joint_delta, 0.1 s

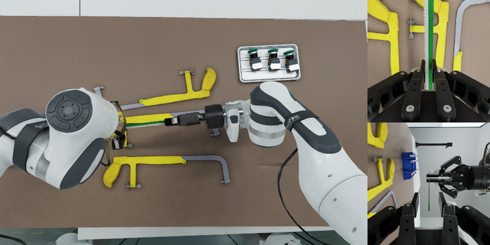R joints 9 20 10 -121 99 100 127, 487 17 174, -11 99 0, 0 0 100, 36. L joints -1 -2 -35 -118 -2 116 -125, 472 155 179, 0 0 -100, 99 11 0, 13. Camera 421 -15 889, 9 -2 -100, -1 -100 2

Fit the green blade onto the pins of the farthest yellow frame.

R499504499502500499498499 L503501497501500500500487
